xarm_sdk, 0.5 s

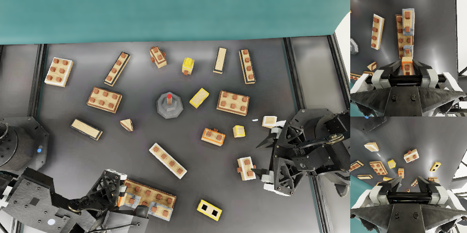R -64 -224 148, 7 25 -97, -94 34 1, 50. L -147 132 80, 10 -21 -97, -93 33 -17, 31. Camera -120 -7 704, 29 -2 -96, -3 -100 1
right.set_servo_cartesian([-64.1, -223.7, 147.6, 179.2, 14.8, -109.8])
right.set_gripper_position(700)
left.set_servo_cartesian([-147.0, 131.6, 80.4, -170.3, -9.2, -111.1])
left.set_gripper_position(433)

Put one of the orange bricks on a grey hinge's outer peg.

right.set_servo_cartesian([-63.5, -225.8, 144.0, 180.0, 13.9, -109.5])
right.set_gripper_position(707)
left.set_servo_cartesian([-145.5, 126.6, 78.5, -170.1, -9.1, -111.0])
left.set_gripper_position(0)
